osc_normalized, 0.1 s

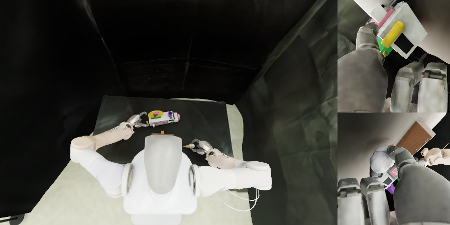R 260 -237 37, 7 70 -71, -98 17 7, 34, tips -47 -76 200, -45 -120 199, -22 -78 98, -3 -80 91, 16 -86 80. L 463 151 84, 16 -73 -66, 97 23 -1, 93, tips -59 46 197, -59 156 196, -25 79 97, -3 80 94, 15 86 83. Camera -11 -22 1219, 44 -1 -90, 1 -100 2

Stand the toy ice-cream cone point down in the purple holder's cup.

[0.000, 0.001, 0.055, 0.000, 0.000, 0.000, 0.74, 0.000, 0.000, 0.000, 0.000, 0.000, 0.000, 0.000, 0.000, 0.000, 0.000, 0.000, 0.000, 0.000, 0.000, 0.000, 0.000, 0.000, 0.000, 0.000, 0.000, 0.000, -0.93, 0.000, 0.000, 0.000, 0.000, 0.000, 0.000, 0.000, 0.000, 0.000, 0.000, 0.000, 0.000, 0.000, 0.000, 0.000]
